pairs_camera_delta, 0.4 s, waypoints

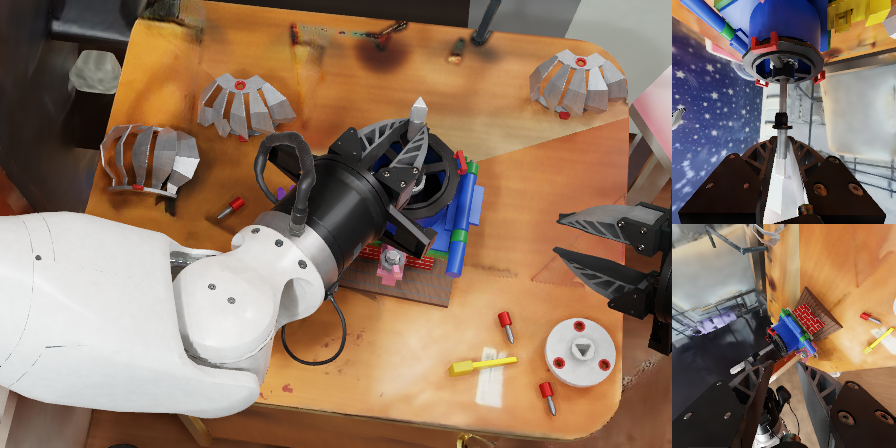R 197 13 788, -76 -29 58, 3 87 49, 30. L 63 -78 781, 56 -62 55, -82 -53 23, 12. Camera 924, 0 -39 -92

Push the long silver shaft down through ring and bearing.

R: position x=+0 y=+0 z=+0 grip=+1 | L: position x=+1 y=+5 z=+11 rotation rx=+0.1 ry=+0.0 rz=+0.1 grip=-12
